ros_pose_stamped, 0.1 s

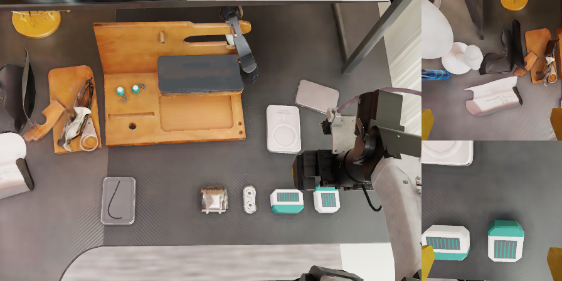R 218 -315 82, 14 1 -99, 2 -100 -1, 90. L 271 324 314, 47 0 -88, 3 -100 1, 94. Camera 2 -4 870, 33 -12 -94, -3 -99 11
right_pose: {position: {x: 0.2178, y: -0.3150, z: 0.0821}, orientation: {x: -0.997, y: -0.010, z: -0.071, w: 0.005}}
right_gripper: {position: 0.0902}
left_pose: {position: {x: 0.2710, y: 0.3242, z: 0.3140}, orientation: {x: 0.970, y: 0.016, z: 0.244, w: 0.003}}
left_gripper: {position: 0.0940}

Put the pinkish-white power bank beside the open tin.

right_pose: {position: {x: 0.2826, y: -0.2825, z: 0.0844}, orientation: {x: -0.999, y: 0.021, z: -0.027, w: 0.000}}
right_gripper: {position: 0.0908}
left_pose: {position: {x: 0.2712, y: 0.3241, z: 0.3143}, orientation: {x: 0.970, y: 0.016, z: 0.244, w: 0.003}}
